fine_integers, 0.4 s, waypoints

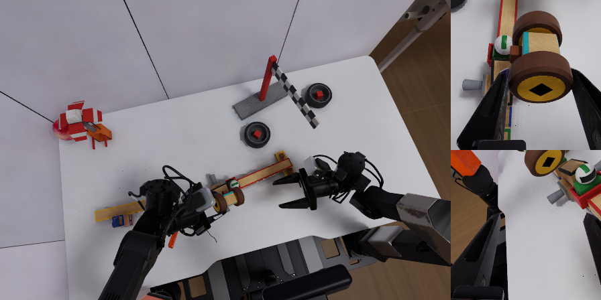R 209 -72 144, 7 98 -19, 84 -16 -51, 70. L 225 94 160, 9 -79 -61, -97 -20 11, 52. Camera 177 86 823, 27 -7 -96, -26 -97 0
20851,-7221,14408,-16270,-8373,-7846,7037,22543,9392,15977,18670,-14445,8153,5152

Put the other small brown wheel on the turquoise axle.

20844,-7220,14397,-16275,-8370,-7844,7018,21909,7602,16364,16015,-17030,9750,3512
